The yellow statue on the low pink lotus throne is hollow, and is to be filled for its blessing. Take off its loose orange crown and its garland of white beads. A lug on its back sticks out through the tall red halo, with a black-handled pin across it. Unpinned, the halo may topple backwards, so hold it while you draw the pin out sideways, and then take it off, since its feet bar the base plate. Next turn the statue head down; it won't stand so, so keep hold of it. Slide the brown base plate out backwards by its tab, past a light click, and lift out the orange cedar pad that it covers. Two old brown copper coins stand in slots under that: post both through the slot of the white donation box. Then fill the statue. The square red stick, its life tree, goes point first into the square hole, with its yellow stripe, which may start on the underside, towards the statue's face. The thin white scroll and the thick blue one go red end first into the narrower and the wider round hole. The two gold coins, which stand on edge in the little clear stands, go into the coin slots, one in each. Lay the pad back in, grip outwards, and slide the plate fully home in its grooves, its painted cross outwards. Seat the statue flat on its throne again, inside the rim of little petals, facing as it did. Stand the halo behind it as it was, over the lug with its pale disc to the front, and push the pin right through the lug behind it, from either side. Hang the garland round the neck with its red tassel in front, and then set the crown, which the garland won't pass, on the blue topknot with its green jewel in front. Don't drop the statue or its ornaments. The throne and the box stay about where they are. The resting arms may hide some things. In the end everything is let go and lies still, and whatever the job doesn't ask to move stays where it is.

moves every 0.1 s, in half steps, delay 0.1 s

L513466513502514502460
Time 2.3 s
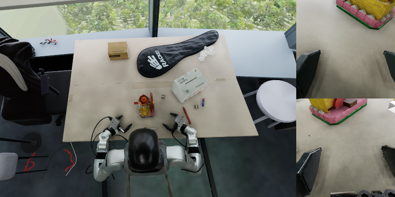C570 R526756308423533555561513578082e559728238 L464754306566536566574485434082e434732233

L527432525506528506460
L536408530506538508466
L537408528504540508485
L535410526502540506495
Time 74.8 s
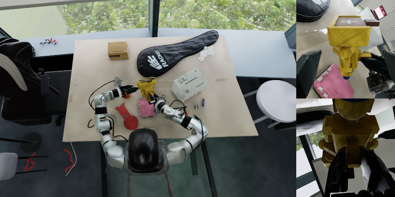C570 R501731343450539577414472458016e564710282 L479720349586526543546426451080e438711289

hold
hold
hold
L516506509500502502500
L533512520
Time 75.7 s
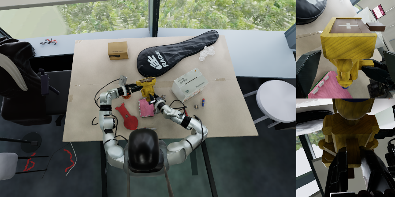C570 R501730343450538577414472458016e564710282 L487723353587525542545425451080e444710292

L515514511
L515510511
L514506509
L514508509
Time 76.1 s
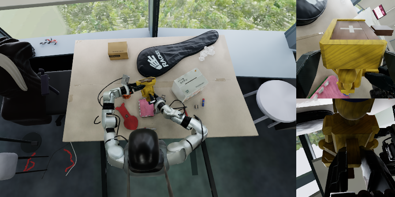C570 R501730343450538577414472458016e564710282 L490724354587525542545425451080e447709294

L512506509
L514508509
L508506506
L504504502
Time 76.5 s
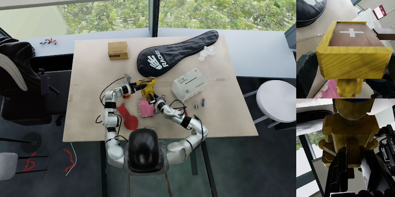C570 R501730343450538577414472458016e564710282 L492725355587525542545425452080e448708294

hold
hold
hold
L502502500500500504460
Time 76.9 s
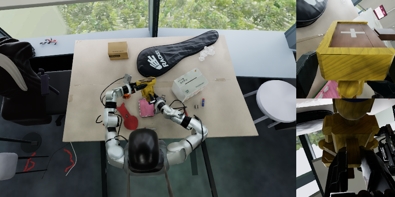C570 R501730343450538577414472458016e564710282 L492725356587526542546425452080e449708294

L502502500500500504460
L502500500500500502460
L502500500500500502460
L502500500500500502460
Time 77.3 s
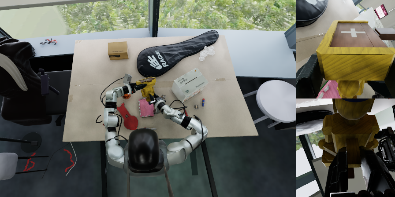C570 R501730343450538577414472458016e564710282 L492725356587527542546426452062e449708294

L500500500500500502460
hold
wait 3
R500500500500500498520
R500500500500500498520
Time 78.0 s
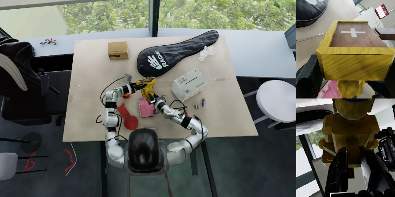C570 R501730343450538578414472458019e564710282 L492725356586528542548426452062e449708294

R500500500500500498516
R504508498 L500486502504500492490
R502508498 L500488502504500494490
R502506498 L500490502
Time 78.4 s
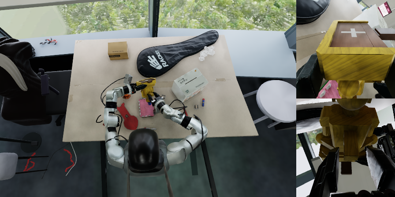C570 R501730343450538578414472458035e564710282 L492726355586529542548426452062e449708294

R502506498 L500492500
R515496477 L500494500
R528486455 L500496500
R535472440
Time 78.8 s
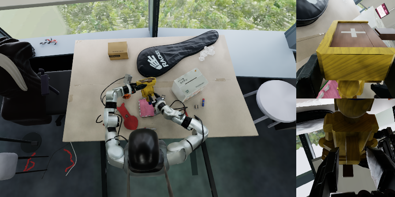C570 R504730339451540578413475458035e567708279 L492725355587527542547426451062e449709294

R527464437
R506466462489504515500 L499480510510492499490
R485468489479510525500 L501458520522484499490
R474474505470516530500 L486446527532476500490
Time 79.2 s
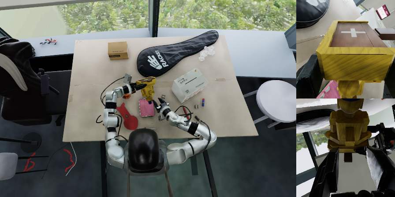C570 R507724332451540577414467462035e571703274 L491723357584526547550429451062e448710293

R478482507466518530500 L474442531536474500490
R481486509464520530500 L460448528536474500490
R483484511464520528500 L448454527534472502490
R483484511466520528500 L439460521534470504490
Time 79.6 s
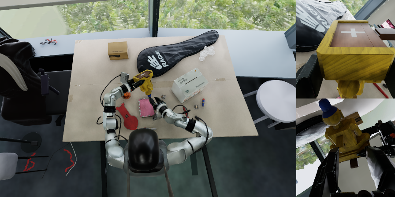C570 R502721333451546574418447478035e567705279 L485716361576516564558439446062e446716290

R483484511466520528500 L439464515534470506490
R483484513466520528500 L436466506536470506490
R481482513464520528500 L434468502536470508490
R483482513464520528500 L434474496536470510490
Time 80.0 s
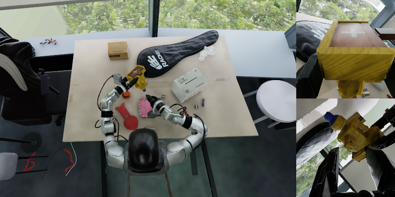C570 R498717335450551570427432498035e563707285 L475712362564505577568450447062e442721285

R483482511466520530500 L434472490535470512490
R483482513466520528500 L439476481535470512490
R481482513466520528500 L439476475535468512490
R481480513466520528500 L444480467535468512490
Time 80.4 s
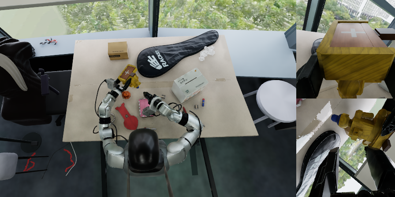C570 R494714336448556565440422519035e557708290 L465711359550493586579463451062e439728277

R481482513466520528500 L446476461537470512490
R481480513466520528500 L455480451537470514490
R481480511466520528500 L459480446539470514490
R481480511466520528500 L474484463527480512490
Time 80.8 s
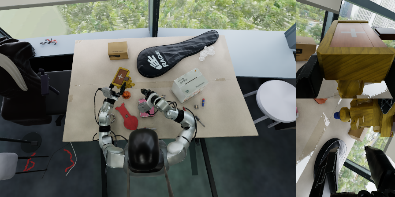C570 R490710337445559559457419540035e550708294 L457710351537479591588477459062e439733268

R481480511466520528500 L487484481516488507490
R481480513466520528500 L494490496506494504490
R479480513466520528500 L496498498502496504490
R479480513466520528500 L496504500
